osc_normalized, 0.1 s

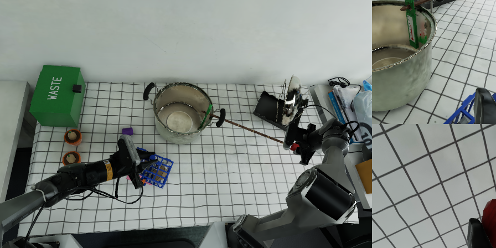R 259 -545 135, 15 -15 -98, 89 -42 20, 30. L 232 -18 178, 32 -87 -38, -94 -33 -3, 18. Camera -1 12 864, 44 -19 -88, -10 -98 16

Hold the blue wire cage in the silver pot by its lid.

[0.000, 0.000, 0.000, 0.000, 0.000, 0.000, 1.00, 0.040, 0.013, 0.137, -0.038, -0.085, 0.065, 1.00]
